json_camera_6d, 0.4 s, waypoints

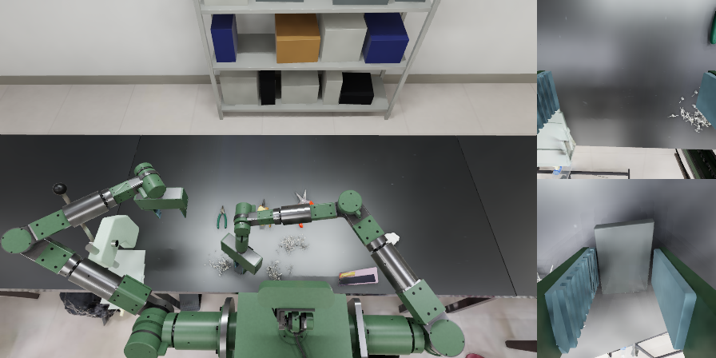R -105 336 1192, -9 63 77, 80 51 -33, 34. L -351 125 1135, 2 52 85, 100 -2 -1, 86. Camera 1206, -2 -52 -85
{"right": {"position": [-0.105, 0.336, 1.192], "rotation": [0.595, -0.589, 0.547, 0.799, 0.506, -0.325], "gripper": 0.034}, "left": {"position": [-0.351, 0.125, 1.135], "rotation": [-0.015, -0.851, 0.524, 1.000, -0.021, -0.006], "gripper": 0.086}}

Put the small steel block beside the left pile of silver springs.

{"right": {"position": [-0.105, 0.337, 1.192], "rotation": [0.607, -0.582, 0.541, 0.790, 0.515, -0.332], "gripper": 0.048}, "left": {"position": [-0.351, 0.126, 1.135], "rotation": [-0.010, -0.853, 0.522, 1.000, -0.018, -0.011], "gripper": 0.086}}
